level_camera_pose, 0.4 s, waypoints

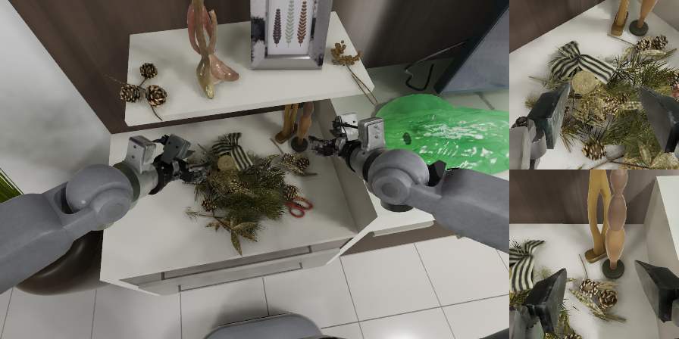R 177 621 447, -25 62 75, 95 -1 32, 63. L -139 618 373, 40 66 64, 85 0 -53, 60. Camera 902, 0 88 48, 100 0 0
R544655362475562575595499532063 L465655343540566564585500447060

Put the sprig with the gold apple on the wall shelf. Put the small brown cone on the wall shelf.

R546695367474564572594500534060 L467692363555564553570499429063
